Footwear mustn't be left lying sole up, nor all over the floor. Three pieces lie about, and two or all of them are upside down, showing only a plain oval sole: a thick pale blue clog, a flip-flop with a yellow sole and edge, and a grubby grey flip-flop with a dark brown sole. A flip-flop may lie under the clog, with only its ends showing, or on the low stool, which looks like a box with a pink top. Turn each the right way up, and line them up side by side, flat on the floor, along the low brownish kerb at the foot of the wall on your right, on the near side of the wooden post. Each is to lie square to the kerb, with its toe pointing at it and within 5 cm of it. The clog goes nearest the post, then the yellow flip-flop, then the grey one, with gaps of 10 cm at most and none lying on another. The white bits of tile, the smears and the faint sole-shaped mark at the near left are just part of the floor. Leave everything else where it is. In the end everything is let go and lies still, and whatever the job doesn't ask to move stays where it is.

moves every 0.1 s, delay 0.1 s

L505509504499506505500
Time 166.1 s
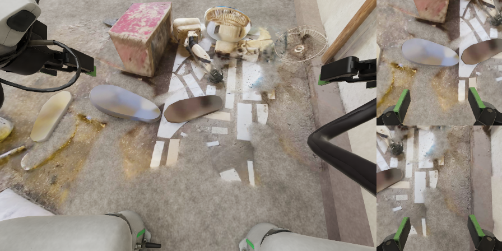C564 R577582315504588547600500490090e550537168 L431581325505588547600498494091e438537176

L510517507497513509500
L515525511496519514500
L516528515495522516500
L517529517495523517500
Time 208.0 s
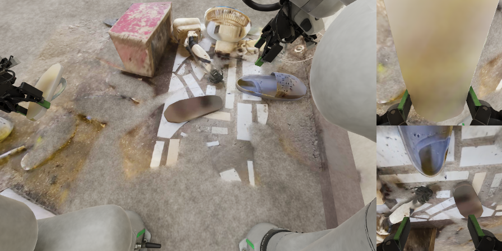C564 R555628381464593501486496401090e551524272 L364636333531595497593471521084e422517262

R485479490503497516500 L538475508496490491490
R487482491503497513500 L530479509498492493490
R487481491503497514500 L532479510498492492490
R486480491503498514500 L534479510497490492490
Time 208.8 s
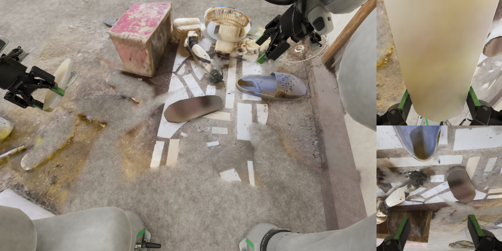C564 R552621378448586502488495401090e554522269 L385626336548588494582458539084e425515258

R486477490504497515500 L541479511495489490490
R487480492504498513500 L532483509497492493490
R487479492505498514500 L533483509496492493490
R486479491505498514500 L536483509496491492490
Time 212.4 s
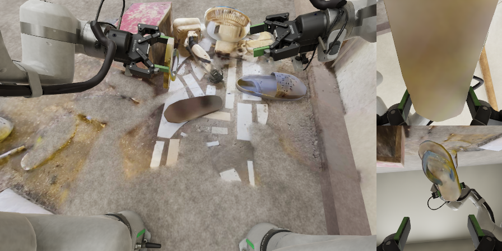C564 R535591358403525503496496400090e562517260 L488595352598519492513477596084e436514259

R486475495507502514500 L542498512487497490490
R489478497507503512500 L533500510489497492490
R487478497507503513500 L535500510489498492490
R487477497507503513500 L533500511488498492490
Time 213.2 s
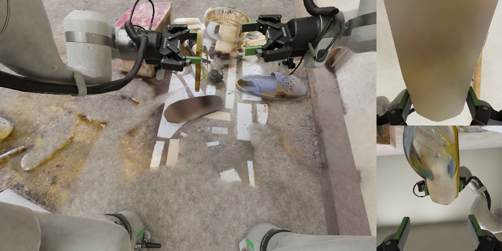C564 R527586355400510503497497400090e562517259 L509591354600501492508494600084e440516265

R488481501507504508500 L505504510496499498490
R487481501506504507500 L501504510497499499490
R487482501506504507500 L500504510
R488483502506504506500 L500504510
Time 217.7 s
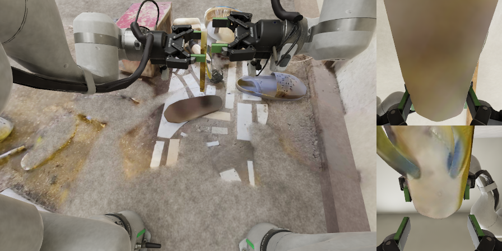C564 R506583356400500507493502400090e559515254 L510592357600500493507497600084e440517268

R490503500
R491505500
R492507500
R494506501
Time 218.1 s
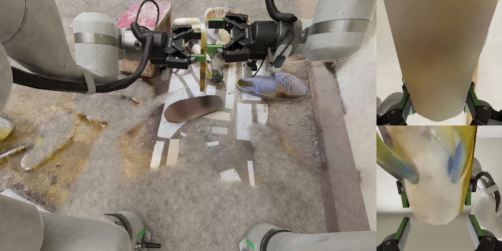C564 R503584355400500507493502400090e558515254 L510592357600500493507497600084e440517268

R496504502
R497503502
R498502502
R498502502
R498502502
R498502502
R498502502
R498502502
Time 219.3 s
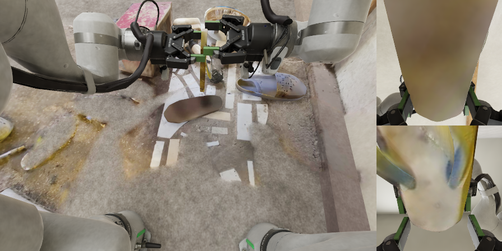C564 R502584355400500507493502400090e558515254 L510592357600500493507497600084e440517268

R503502503
R502502503
R502502503
R502502502
R502502502
R502502502
R502502503
R502502503
R502502502
R501502502
R501502502
R501502502
R501502502
R501502502500499500460
R501502502500499500460
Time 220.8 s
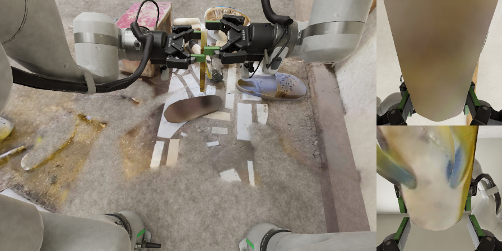C564 R502584355400500507493502400090e558515254 L510592357600500493507497600084e440517268

R501502502500499500460
R499501499500498500460
R499501499500498500460
R499501499500498500460
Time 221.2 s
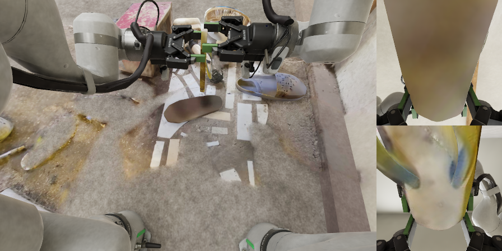C564 R503584356400500508492502400073e558515254 L510592357600499493507497600084e440517268

hold
R499501499
R499501499
hold
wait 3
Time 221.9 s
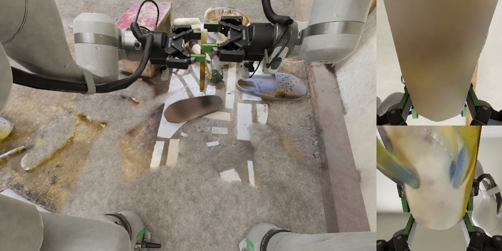C564 R503585356400500507493502400073e558515255 L510593357600500493507497600084e440517268

R499500498
R500500498 L501499499
R500500498 L501499499
R500500498 L501499499
R500500498 L501499499
R500500498 L501499499
R500500498 L501499499
R500500498 L501499499
R500500498 L501499499
R500501498 L501499499
R500501498 L501499499
hold
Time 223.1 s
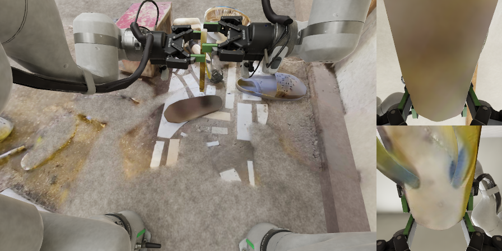C564 R502584356400500507493502400073e558516256 L510592357600500493507497600084e440517268

hold
hold
hold
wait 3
L500500499500500500514
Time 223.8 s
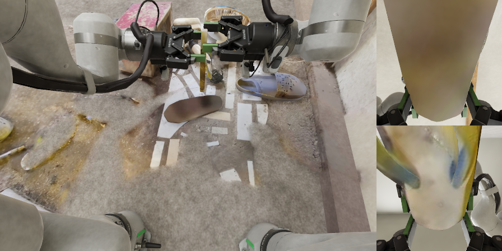C564 R503584356400500506494503400073e558516256 L510592357600500493507497600084e440517268

L500500499500500500507
L500500499500500500507
hold
R500496504 L498504503
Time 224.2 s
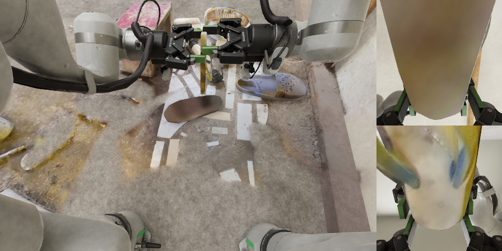C564 R502586354400501504496502400073e558516256 L511591356600498491509497600090e441517268

R501496505 L496504504
R501496505 L496504504
R501496505 L496504504
R501496505 L497504504
R501496505 L496504504
R501496505 L496504504
R514496504 L482504505
R527496503 L467504506
R534496501 L460504506
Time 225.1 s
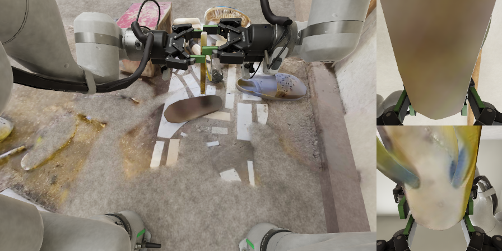C564 R504586355400501505495502400073e558516256 L509591357600498493507497600090e440517268

R543499498499501495490 L457510504499499507500
R547504494498500488490 L461517503498500513500
R536503494498499488490 L473515501498501512500
R534505493497499483490 L487521502497500517500
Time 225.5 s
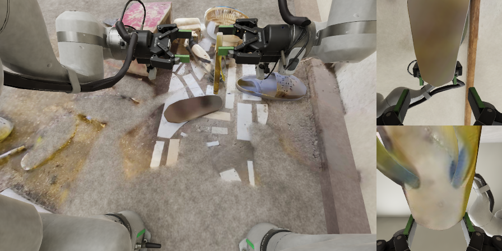C564 R516588355400506507493503400073e560515255 L498594358600504494506498600090e438517267

R533509492495499478490 L498529502496500522500
R535515490493500473490 L506536501496499527500
R537516490493501472490 L511537500496499529500
R536519490493502472490 L513536500496499529500
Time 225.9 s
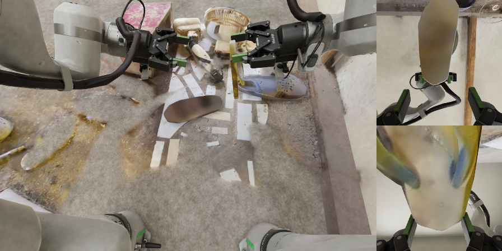C564 R526596353406533505495500400073e562514251 L499603359596529494505504600090e439516265

R535522490494503472490 L513536499496498529500
R532526490494503471490 L511537499496497529500
R529529489494504471490 L510537500497497529500
R525531488494504471490 L509537499497496529500
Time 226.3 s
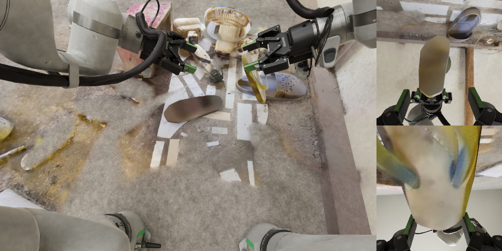C564 R536605352417555504493497400073e562513247 L504612360586551494502508600090e442515262

R522532487494504472490 L509537499497496529500
R521533487495504472490 L509537499498496528500
R520533488496505472490 L509536499498496528500
R519534489496505471490 L508537500499495528500
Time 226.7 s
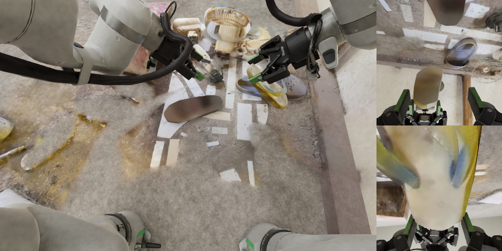C564 R543619350439579502489494401073e561512244 L509622360566575495494511599090e446515260

R518534489497505471490 L507538502499495528500
R517533490497505471490 L507541503499495528500
R516533491498505471490 L508544504499495527500
R515534492499505472490 L508545506500494527500
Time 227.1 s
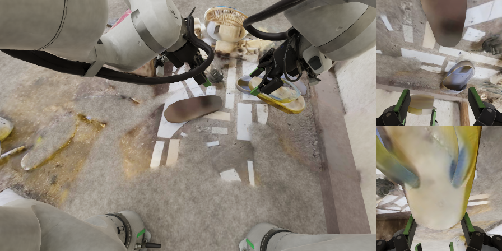C564 R547630347461592500486493401073e559512244 L511630358545589497487510599090e450515261

R514535494499505472490 L509544509501494527500
R513539495499505475490 L509541510501495524500
R512543498500504477490 L509537511501496522500
R512544501500504480490 L506534512501497519500
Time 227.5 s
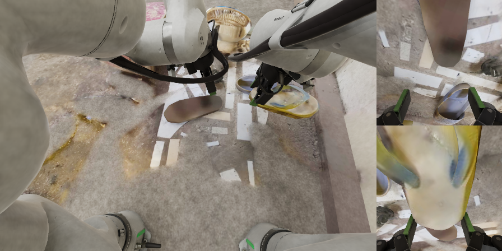C564 R550642344486599499481496402073e557513246 L514640357521598498479506598090e455518266

R511546503500503486490 L503537513501497517500
R509547505501502490490 L501540512501497515500
R508548506501502493490 L501544511501498514500
R507537506501502494490 L500537510501499511500
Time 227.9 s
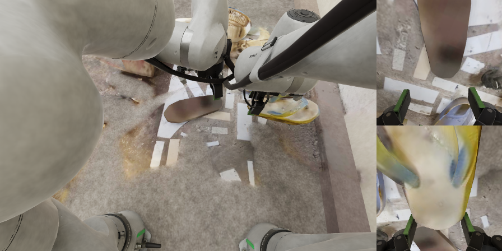C564 R552656343496600498480497402073e555515254 L516648358507600499475502597090e460521270

R505534506501502495490 L500527510501500508500
R503529506502502496490 L498517511501500505500
R502525507502501497490 L496510510502500504500
R501522507502501498490 L495507509502501503500
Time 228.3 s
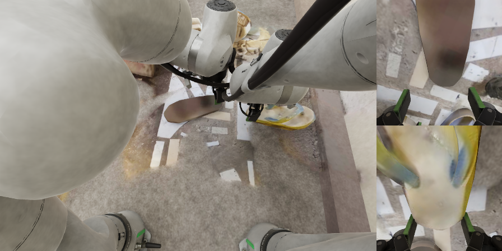C564 R553666343499600497480497402073e553519263 L517654359503600499474502596090e464524274

R501519507 L496506508501501503500
R501515507 L496507507501501503500
R501512508 L496507506501501503500
R500510508 L496507506501501503500
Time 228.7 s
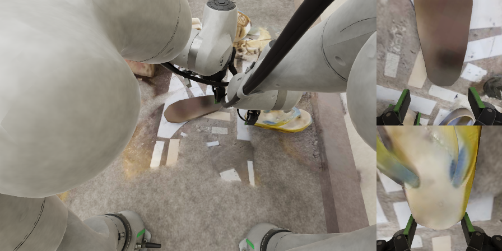C564 R554673343500600497480497402073e552521267 L517653359503600499474501596090e464524274

R500509509502502500490 L496508505501501503500
R500509509502502500490 L496508505501501503500
R500509509502502500490 L496508505501501503500
R500507510502502500490 L496508505501501503500
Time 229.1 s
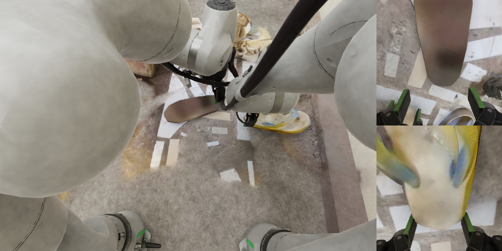C564 R553675342501600497480497402073e551522269 L517653359503600499474501596090e464524274

R500504510502502501490 L496508505501501503500
R500501510502503501490 L497507505
R500499510502502501490 L499506505
R501499510 L500504504
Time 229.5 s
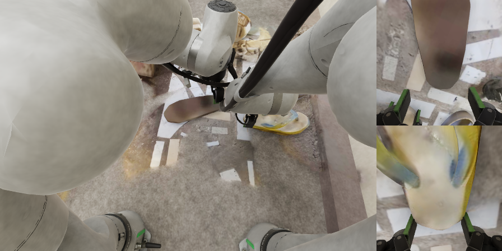C564 R553676342501600497480497402073e551523270 L516655360500600500474500597090e465525274

R501499509 L501502503
R500499509 L500501502
R500499509 L500500502
R500499509 L500500502
R500499509 L500500502
R501499509
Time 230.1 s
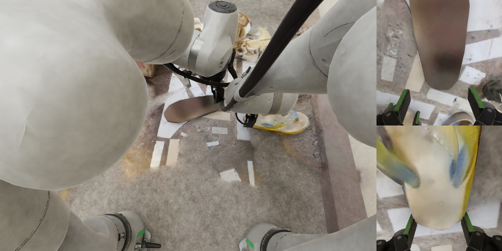C564 R553676343500600497480498402073e551523270 L516655360500600500474500597090e465525275

R501499508
R501500505
R500501503
R500501502
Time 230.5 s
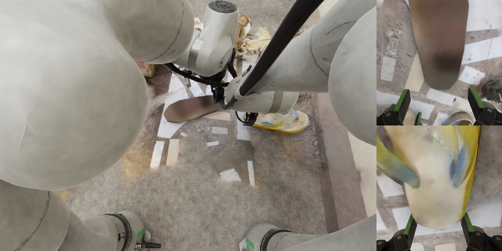C564 R553676344500600499479499402073e552523271 L516655361500600500474500597090e465525275

R500501503
R500501503
R500500503
R500500503
R500500502
R500500502
R500500502
R500500502
R500500502
R500500502
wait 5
R500500500500500500517
R500500500500500500517
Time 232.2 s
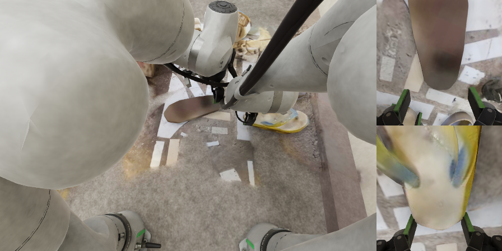C564 R553676345500600499479499402073e552523271 L516655361500600500474500597090e465525275

R500500500500500500517
R500500500500500500513
hold
hold
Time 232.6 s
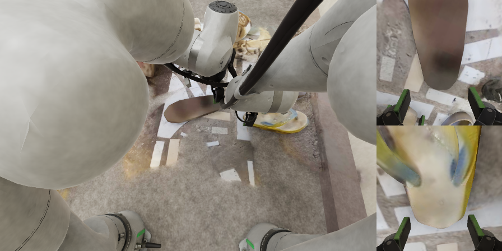C564 R553676345500600499479499402090e552523270 L516655361500600500474500597090e465526275

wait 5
R500485499 L500510500
R500470499 L500520501
R500464499 L500524501
R500451497 L499531501
R501443495 L499533501
R502446493 L500529501
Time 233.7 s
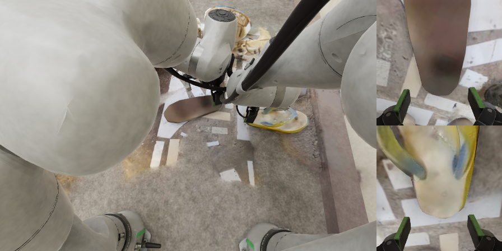C564 R553668347499600499479499402090e553520266 L516663361500600501474499597090e467528278

R502447492 L499525501
R502452491 L499520501499501499500
R502458491 L500516501
R503464491 L500513501
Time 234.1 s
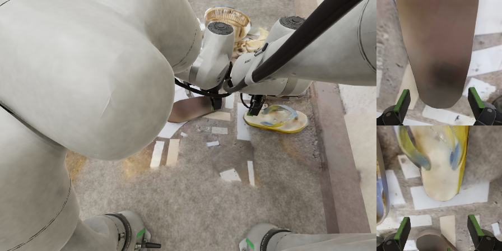C564 R553655347498600499479499402090e554516257 L515670361499600501475499597090e469531281

R503473491500501497500 L500509501
R503481492499501497500 L499510501
R503487492499501497500 L498510501
R503491492499501497500 L498511501
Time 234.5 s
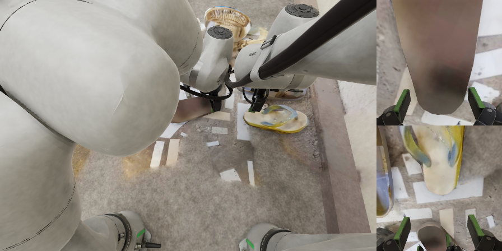C564 R553651347498600500479499402090e555515253 L515672361499600501475499597090e470533282

R504491493499500497500 L497511501
R504491493499500497500 L495510500
R504491493499500497500 L493508499
R504491493 L492507499
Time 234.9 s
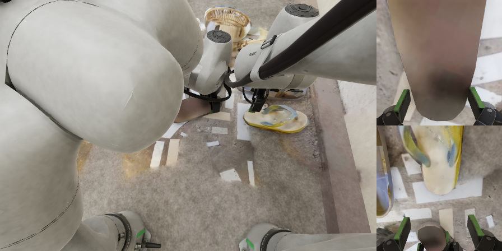C564 R553651346498600499479499402090e555515253 L514675361499600501474499597090e471534283

R504491493 L492505498
R503491493 L494503497
R502491494 L496502497
R500493496 L497502496
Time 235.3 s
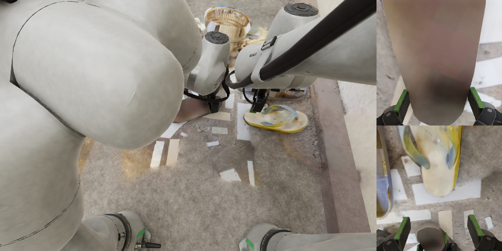C564 R553650346500600499479498402090e555514252 L513676362499600501473499596090e471534284

R501495496 L497502496
R501497496 L497502496
R501497496 L497502496
R501497496 L497501496
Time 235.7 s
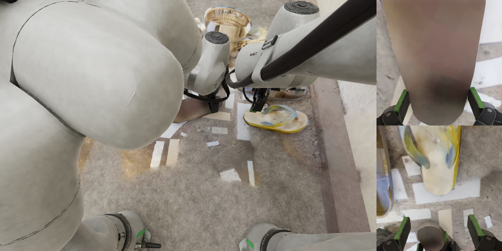C564 R553649346500600499479499402090e555514251 L513676362499600501474499597090e471534284

R501497496 L497501496
R501497496 L499500496
R501497496 L500500496
R500497496 L502499496
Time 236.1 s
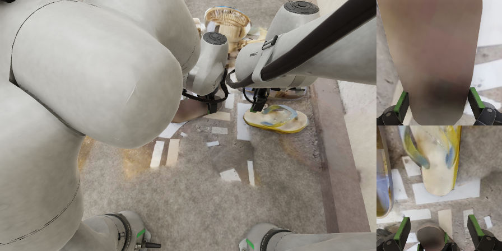C564 R553649346500600498479499402090e555514251 L512677362499600501475499597090e470534284

R500498497 L502499496
R500499497 L502499496
R500500497 L502499496
R500501497 L502499496
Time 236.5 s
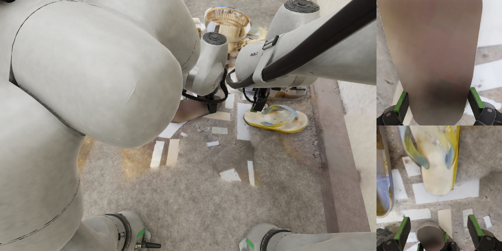C564 R553648345500600499479499402090e555514251 L512677362499600500476499597090e470534284

R500501498 L502499496
L501498497
L501498498
L500497499
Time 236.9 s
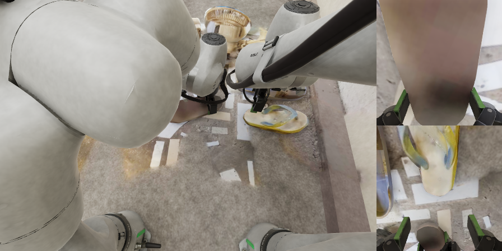C564 R553648345500600498479498402090e555514250 L512677361500600500475500597090e470534284

L500497499
L500497499
L500497499
L500497499
L500497499
L500497499
L499497499
L499498499
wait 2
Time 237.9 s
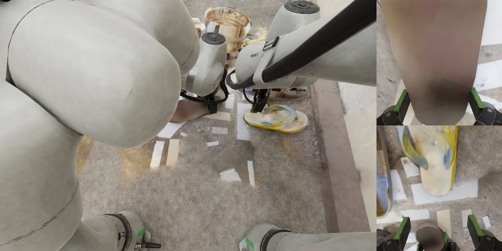C564 R553648345500600498479498402090e555514250 L512677361500600500475500597090e470534284

hold
L500500499500500500460
L500499499500500500460
L500499500500500500460
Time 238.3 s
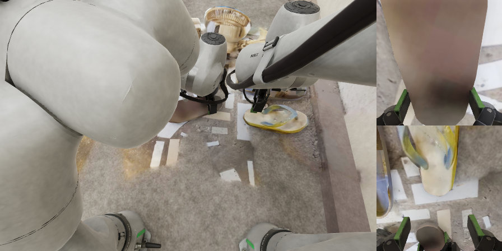C564 R553648345500600499479499402090e555514250 L512677361500600500475500597076e470534284

L499499500500500500460
L499499500500500500460
L499499500500500500460
L499499500
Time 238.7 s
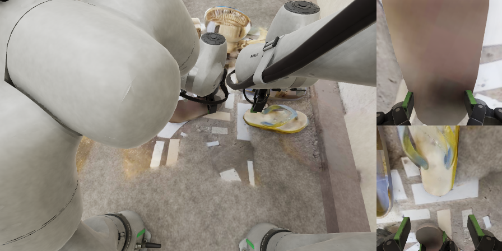C564 R553648345500600499479499402090e556514250 L512677360500600500475500597076e469533283

L499499500
L500499500
L500499501
R499489500501500507500 L500483501
R498479500501499513500 L501468501
R497468501502498520500 L501451500500501495490
R496461500502497523500 L499439497499502490490
R496458501502497524500 L497438495498503484490
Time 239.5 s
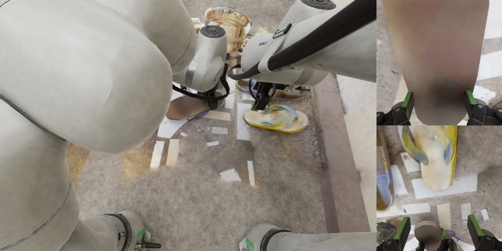C564 R553643345487599500478497402090e557513246 L514667362506600501476500597076e466529280

R494457504502497525500 L495442493498504480490
R491458506503497525500 L494450493498505478490
R490459508503496525500 L495456492498505477490
R489459510504496525500 L498460493498505477490
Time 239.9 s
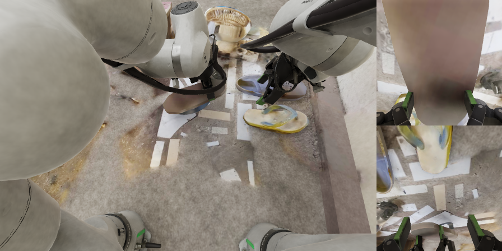C564 R552632344465594501480494402090e560512241 L513650362529596500481506598076e456522273

R488459511504496525500 L500461494498505477490
R488459512505497525500 L502460495499505476490
R487458513505497525500 L502459495499505476490
R487458514506497525500 L502458495500505476490
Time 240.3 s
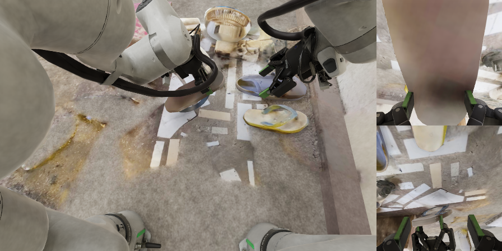C564 R550621345445583502483491402090e562512240 L512639361553585498488510599076e450518268

R487458515506497526500 L502457495500505475490
R487458516506497526500 L502456495500504475490
R487460518507497525500 L501456496500504475490
R487462520507497525500 L500456496500504475490
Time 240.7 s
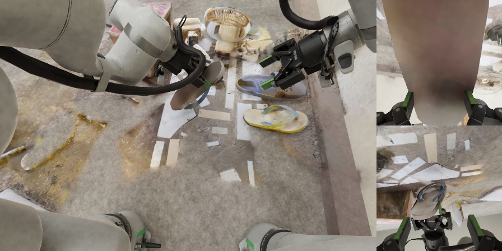C564 R546609345427568504486490401090e563512240 L512627359573569497495511599076e446516265

R487465522507498524500 L499456496500504475490
R486467523507498524500 L498457496500503474490
R486468524507498524500 L497457496500503474490
R485468524507498525500 L496457496501502474490
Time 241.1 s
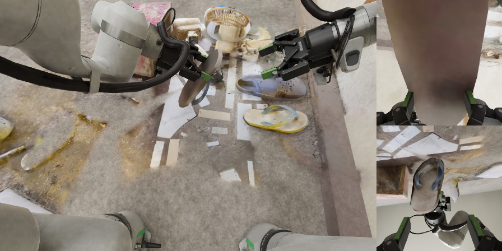C564 R541599346413550505489490401090e564512242 L512615358588547495501509600076e443516264

R484469525507498525500 L495457496501502474490
R483470525508499525500 L495458495501502474490
R482471525508499524500 L494458494500502474490
R479473524508500524500 L493459495500502474490
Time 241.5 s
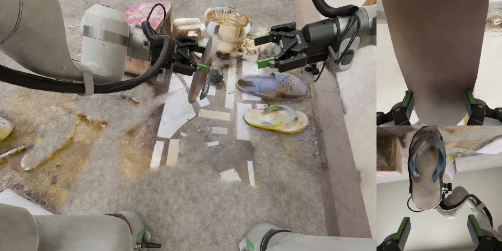C564 R535590348404528505492490401090e564513247 L511603357597522495504505600076e440516264

R477474524508500524500 L492461495500502474490
R477480523508500519500 L494474498499502481490
R479487521507501514500 L496488500498502489490
R482491519507501510500 L499498503498502495490
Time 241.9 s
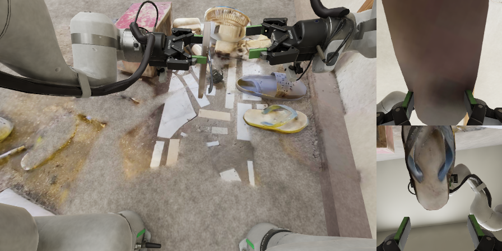C564 R527584350401510505494491401090e563514251 L509593355600503495505501600076e439516264

R485491517507501508500 L500500503497502497490
R488491515506501507500 L500501503497502497490
R490492515506502507500 L500501503497502497490
R490493515506502507500 L500501503497502497490
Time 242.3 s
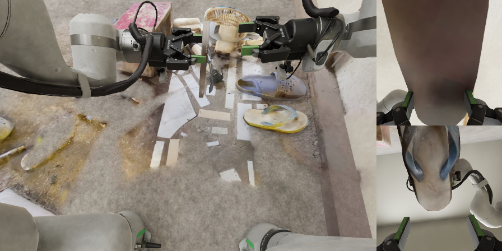C564 R524582351400507504495492400090e563515252 L509592355600502495505500600076e439516264

R490494514506502507500 L500501503497502497490
R490494514506502507500 L500501503496502497490
R492495513505502506500 L500502503496502498490
R495496513505502505500 L500502503496502498490
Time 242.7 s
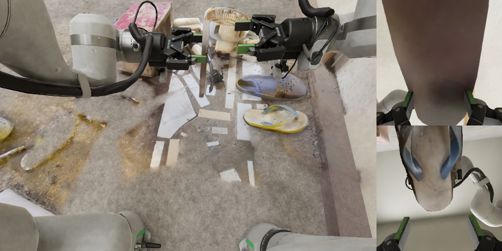C564 R521582352400505504495492400090e562515252 L509592355600502495505500600076e439516264

R497496513505502505500 L500502503496502498490
R499496514505502505500 L500502503496502498490
R499496514505502505500 L500502503496502498490
R499496514505502505500 L500502504496502498490
